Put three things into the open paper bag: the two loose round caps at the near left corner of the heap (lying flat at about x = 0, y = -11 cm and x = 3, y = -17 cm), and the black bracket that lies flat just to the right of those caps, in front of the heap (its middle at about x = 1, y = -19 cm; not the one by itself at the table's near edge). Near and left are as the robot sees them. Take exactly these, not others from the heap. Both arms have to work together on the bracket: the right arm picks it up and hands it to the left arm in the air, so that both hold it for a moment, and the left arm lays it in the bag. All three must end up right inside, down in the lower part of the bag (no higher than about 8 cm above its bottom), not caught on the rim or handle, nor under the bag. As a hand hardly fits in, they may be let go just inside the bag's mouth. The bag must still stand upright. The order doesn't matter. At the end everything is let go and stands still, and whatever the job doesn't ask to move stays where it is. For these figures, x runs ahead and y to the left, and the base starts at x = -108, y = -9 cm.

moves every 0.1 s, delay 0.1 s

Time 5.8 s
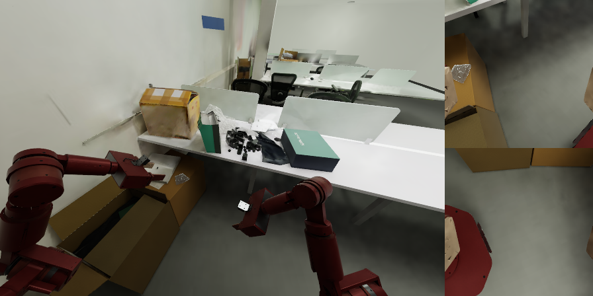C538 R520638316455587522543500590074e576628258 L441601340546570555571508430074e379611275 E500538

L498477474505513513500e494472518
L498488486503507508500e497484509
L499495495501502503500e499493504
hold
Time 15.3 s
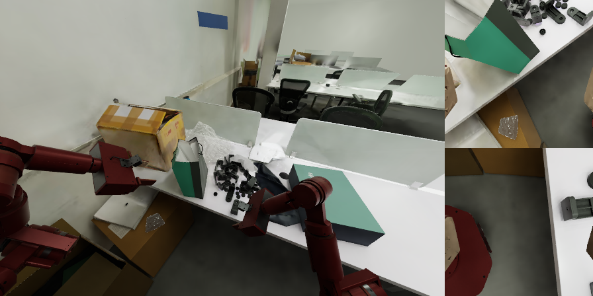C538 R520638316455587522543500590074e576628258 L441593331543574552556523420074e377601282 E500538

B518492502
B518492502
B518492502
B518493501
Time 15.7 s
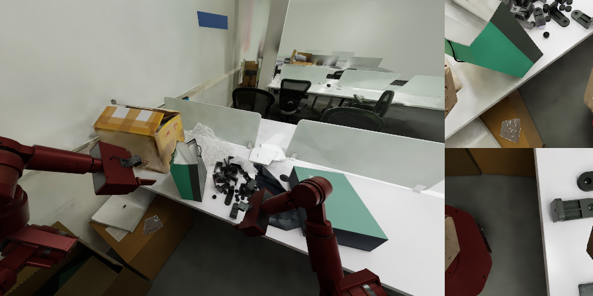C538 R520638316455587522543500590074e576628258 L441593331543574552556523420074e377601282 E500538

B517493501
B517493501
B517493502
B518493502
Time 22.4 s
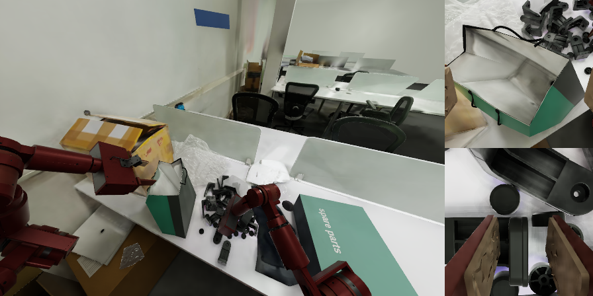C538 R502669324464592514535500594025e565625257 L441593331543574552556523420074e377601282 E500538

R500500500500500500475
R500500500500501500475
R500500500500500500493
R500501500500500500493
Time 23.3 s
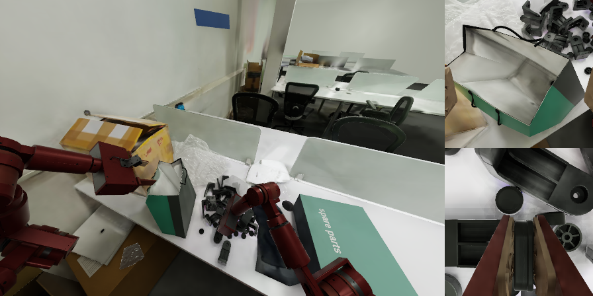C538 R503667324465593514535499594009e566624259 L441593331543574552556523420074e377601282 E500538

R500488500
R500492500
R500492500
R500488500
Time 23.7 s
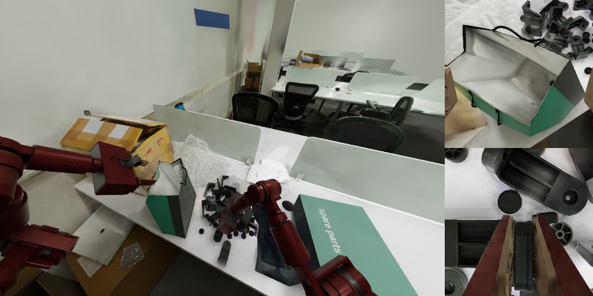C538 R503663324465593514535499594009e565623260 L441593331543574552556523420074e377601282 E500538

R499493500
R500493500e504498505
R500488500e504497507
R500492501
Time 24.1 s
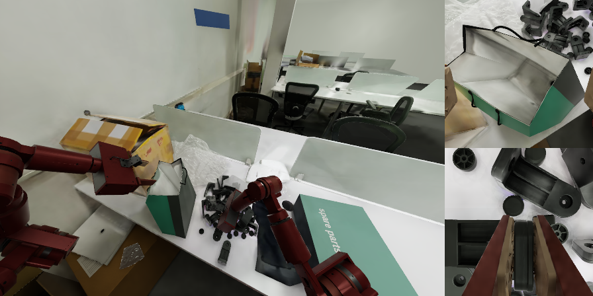C538 R502658324464592514535500594009e565622261 L441593331543574552556523420074e377601282 E500538

hold
hold
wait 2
R495497499499502503492e500501498
R484488498496508511492e498503495
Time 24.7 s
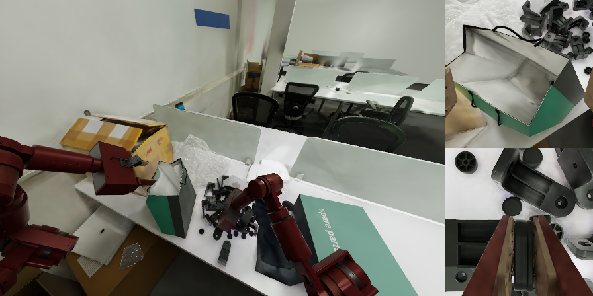C538 R502657324464592514536500593009e566622262 L441593331543574552556523420074e377601282 E500538

R472475498492514521492e497504491
R466463499489519528492e496505488
R467451502485522533492e495506486
R475445507482523535492e495505486
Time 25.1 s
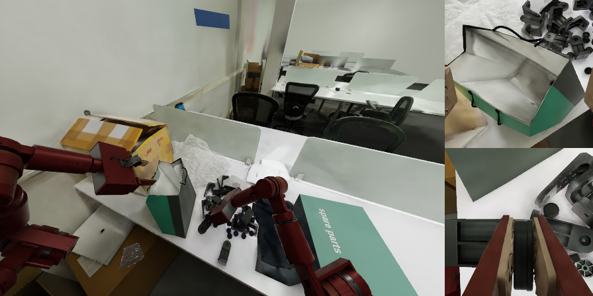C538 R490644324438577514553528580009e564623259 L441593331543574552556523420074e377601282 E500538

R485444510481522534492e496505486
R494449511483518530492e496504488
R500459511486514523492e497503491
R502476507491508514492e498502495
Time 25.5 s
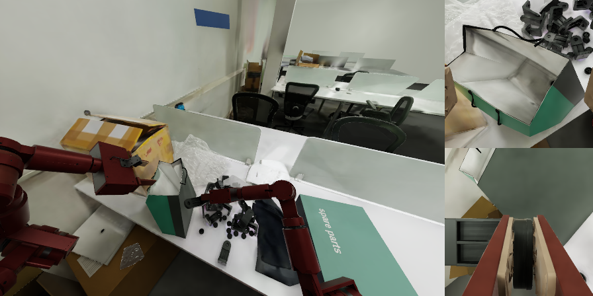C538 R485621329413545521549571550009e563625254 L441593331543574552556523420074e377601282 E500538

R501492503497502505492e499501497
hold
hold
hold
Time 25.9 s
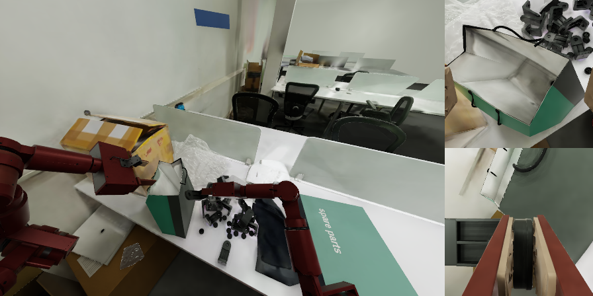C538 R485617330411538523545578544009e562625253 L441593331543574552556523420074e378600283 E500538

hold
L511504498498502502500e509497505
L538511490495506508500e532490517
L561516479493509515500e556480526
L568515471494511520500e570472526
L558510471498510521500e566471519
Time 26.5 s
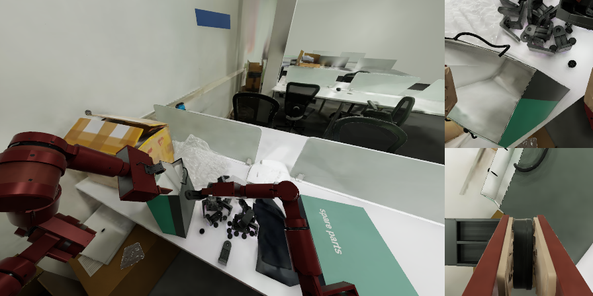C538 R485617330411538523545578544009e562625252 L459598324534584542544525414074e392595289 E500538

L536504480501506515500e545480510
L514501492501502506500e518492503
L503500499
hold
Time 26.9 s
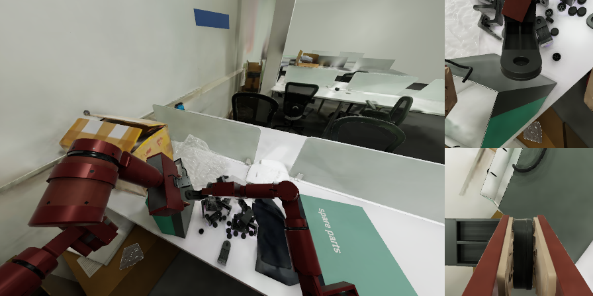C538 R485617330411538523545578544009e562625253 L472600317522590539532531411074e409588294 E500538

hold
hold
L501505502500500500491
L502510504500500500491
Re513505503 L502512504499500500487
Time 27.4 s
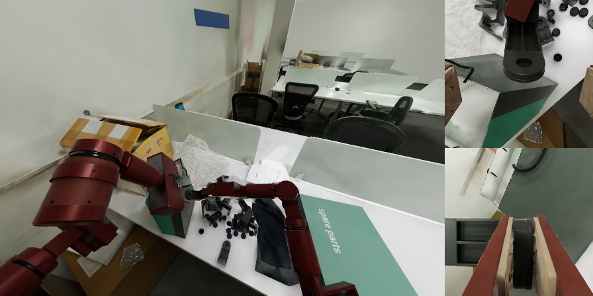C538 R485617330411538523545578544009e562625253 L472601318522589539533531411068e409588294 E500538

Re516506505 L503512504499500500489
L503512505500500499495
L502511505
L501506502
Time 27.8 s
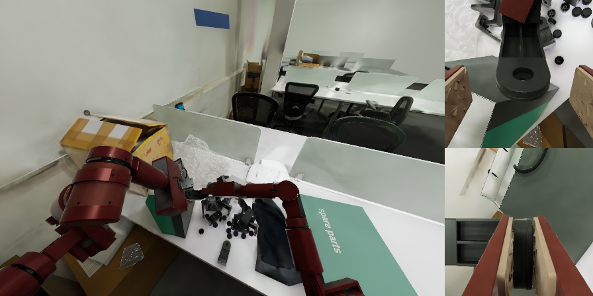C538 R485617330411538523545578544009e565626254 L473606320522589539533530411056e407591292 E500538

Re517505505 L502506502
Re518505506 L502509504
L501507503
L501505502
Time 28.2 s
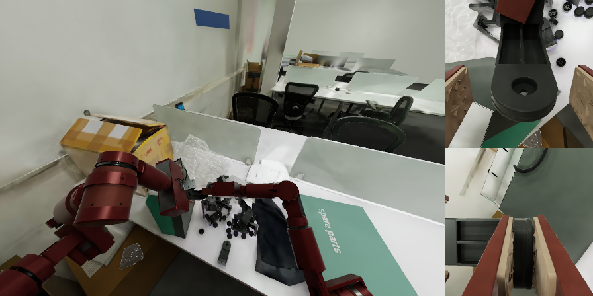C538 R485617330411538523545578544009e568627255 L474609321522589539533530411056e406593291 E500538

L501505502
L501503502500500500460
Re510503503 L500501501500500500460
Re508502502 L500500500500500500466
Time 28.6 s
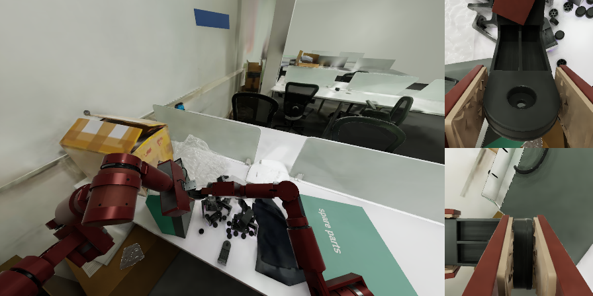C538 R485617330411538524545578543009e569627256 L475611322522590539533530411035e406594291 E500538

L500500500500500501466
L500500500500500500466
hold
hold
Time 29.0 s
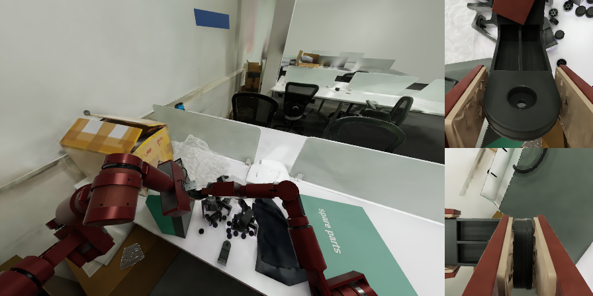C538 R485617330411538523545578544009e570627256 L475611322522590538533530411035e406594291 E500538

hold
hold
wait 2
R500500500500500500526
R500500499500500500526
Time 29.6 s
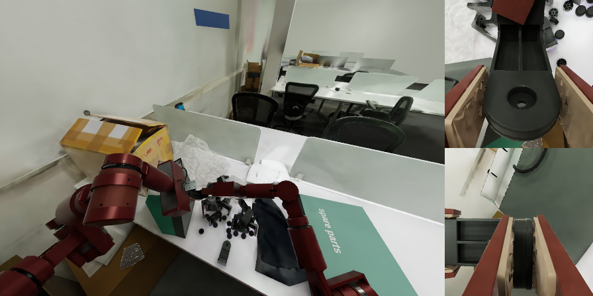C538 R485617330411538523545578544017e571627256 L475611322522590538533530411035e406594291 E500538

R500500500500501500509
hold
hold
hold
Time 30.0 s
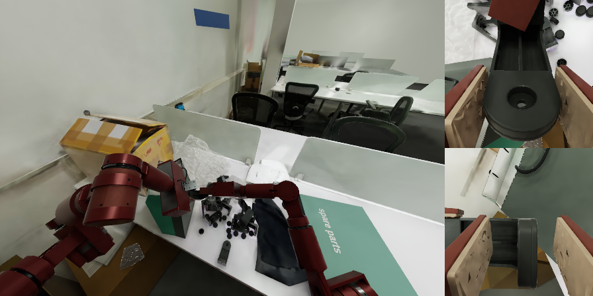C538 R485616330411538524545578544034e571627256 L475611322522590538533530411035e406594291 E500538

R503495499 L498497501
R505490499 L495494501
R505489499 L494493501
R505489499 L495493502
R505489499e508498508 L495493502
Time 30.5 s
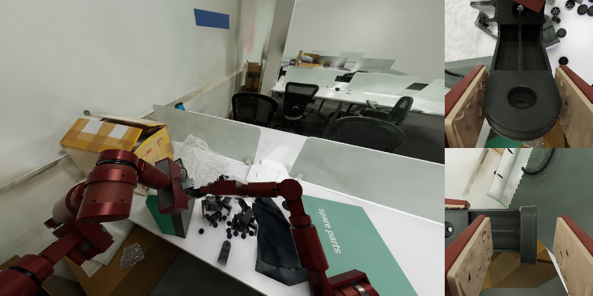C538 R486613329410538523545578544034e571627257 L473609323522590539533530411035e405593292 E500538

R505488499e509498508 L495493501
R503493500 L497496501
hold
hold
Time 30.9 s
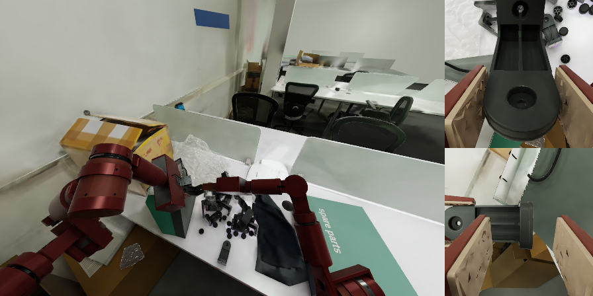C538 R488609329411538524545578544034e574627259 L471607323522590539533530411035e404592292 E500538

hold
R510502499499501503500e505506494
R537506496497505508500e518518477
R569511490495509512500e533529457
R588515480495512513500e543532442
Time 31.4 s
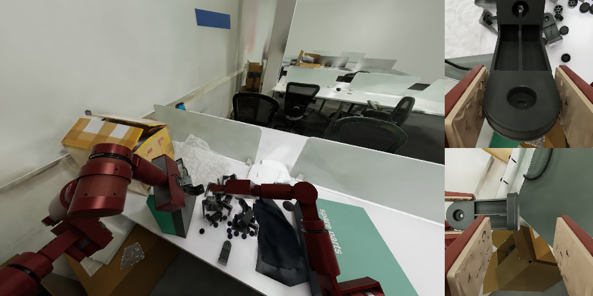C538 R499610327409531527540583539034e579631252 L471607323522590539533530411035e405592292 E500538

R591517471496513509500e546527435
R576514467498510505500e539517440
R547508476500506501500e526508462
R518503491e510502486
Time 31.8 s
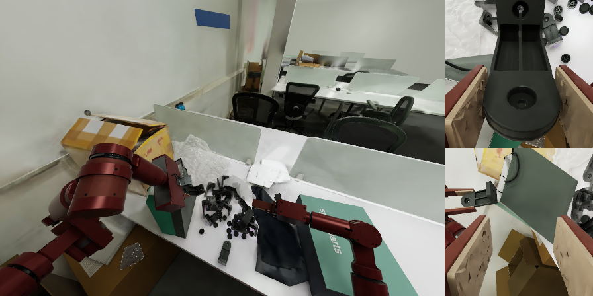C538 R533616316411521541535589530034e595641230 L471607323522590539533530411035e404592292 E500538

R503501498
hold
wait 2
L494498505500495499490e498499500
L478496518498483496490e491499500
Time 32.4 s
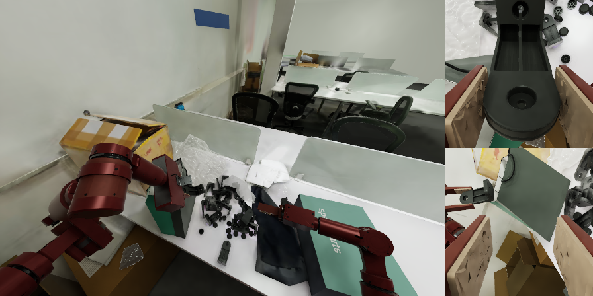C538 R536616315412522542536589529034e597642226 L471607323522590539534530411035e404592292 E500538

L459493532496470492490e483499500
L446491538496462490490e478499499
L442492535496461490490e477499498
L449494526496467491490e481499498
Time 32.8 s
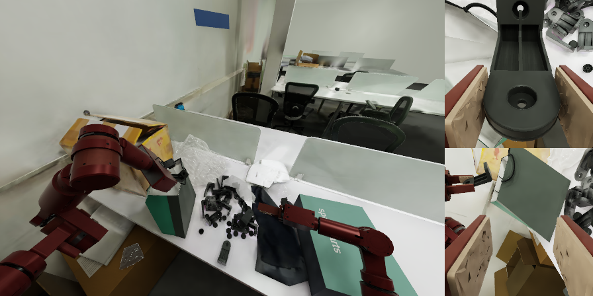C538 R536616315412522542536589529034e597642226 L453604337514590542574519436035e397591292 E500538

L467497516498479494490e487500498
L487499506500492498490e495500499
L497500501
hold
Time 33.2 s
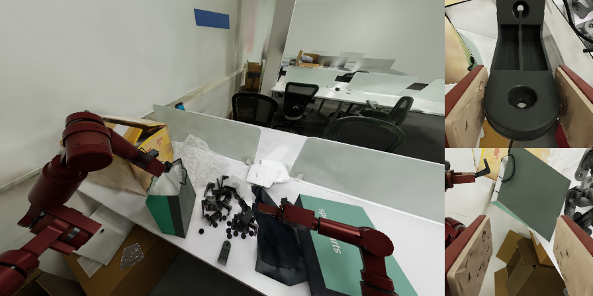C538 R536616315412522542536589529034e597642226 L440603343509590543590512457035e392591292 E500538

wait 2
L502508502498497499490e500503499
L509530506496490496490e502510495
L514554509494483495490e502519491
L514567508492480495490e504521489
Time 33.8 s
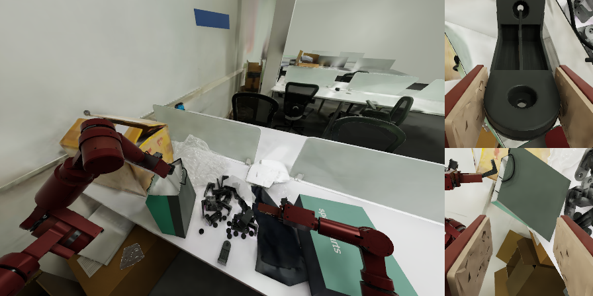C538 R536616315412522542536589529034e597642226 L443611345508591540594506468035e393594290 E500538

L511563505493482496490e504519489
L505543502496489498490e502513492
L502517500499496500490e501506497
L500503500
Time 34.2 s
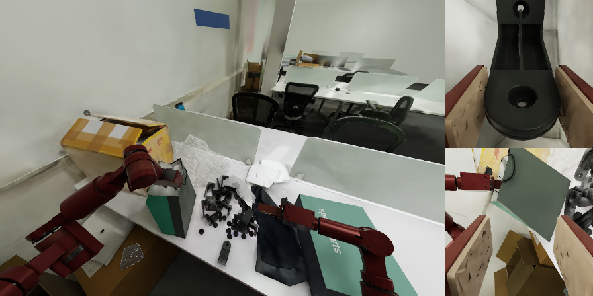C538 R536616315412522542536589529034e597642226 L447633347504594534599500488035e394601287 E500538

hold
hold
hold
L500500499500500500514
L500499499500500500511
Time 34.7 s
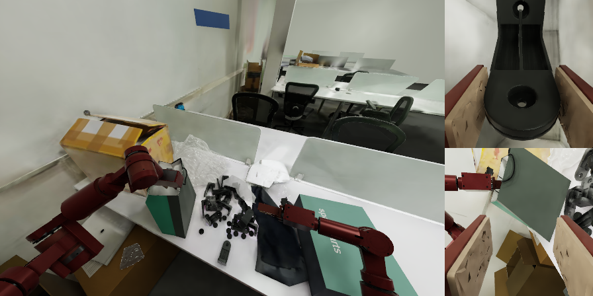C538 R536616315412522542536589529034e597642226 L447633347504594534599500489037e394601286 E500538

L500499500500500500505
hold
hold
hold
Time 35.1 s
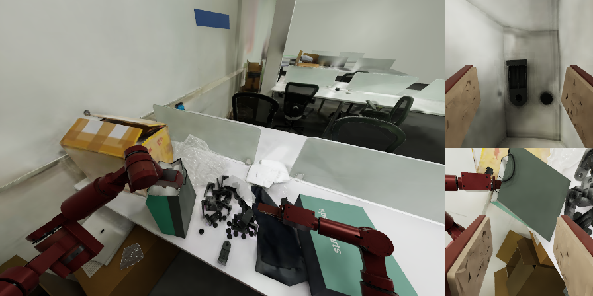C538 R536616315412522542536589529034e597642226 L447633347504594534599500489046e394601286 E500538

hold
L499495500500501501500e502498501
L499481499500505503500e509494505
L499465496499510505500e518490508
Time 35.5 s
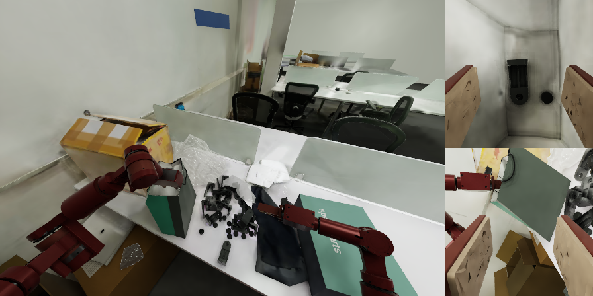C538 R536616315412522542536589529034e597642226 L447631346503594534599501487046e396600287 E500538

L497454492498513507500e525485511
L497448487498515508500e529482512
L495449481496517509500e531480511
L495454477495518508500e530480509
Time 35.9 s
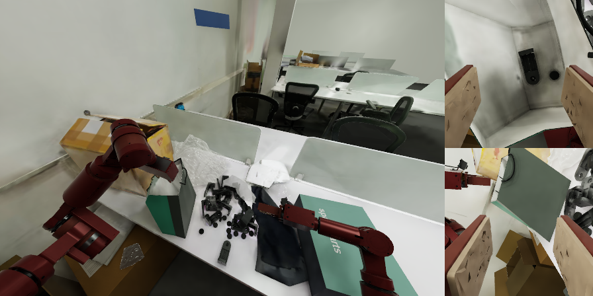C538 R536616315412522542536589529034e597642226 L445612342499595530593512466046e406594291 E500538

L495462476494517506500e527483506
L496472479495513505500e522486504
L498484487497508503500e513491502
L500494495499503501500e505497501
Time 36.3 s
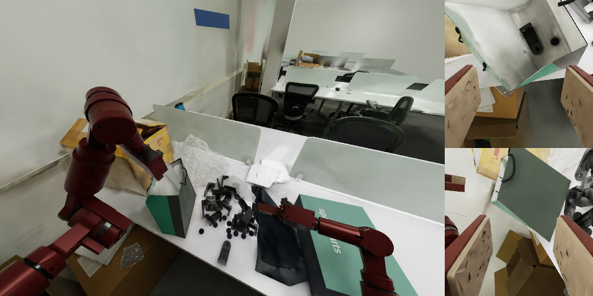C538 R536616315412522542536589529034e597642226 L443597333497597523582516445046e416587294 E500538

hold
hold
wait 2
L503502501500501500500e499500500
L511507504500506501500e499500500
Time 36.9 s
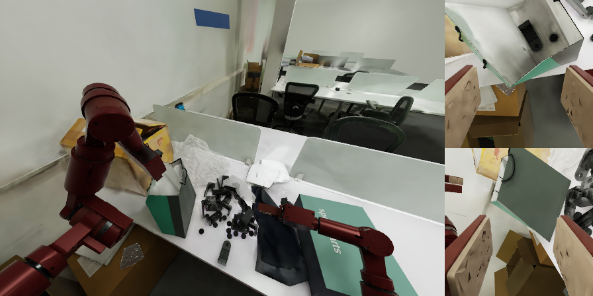C538 R536616315412522542536589529034e597642226 L443596332497597523581516443046e417587294 E500538

L522515506501512503500e498501499
L532524505501516504500e497502499
L539535503499519504500e497502498
L543545499497521504500e497503498
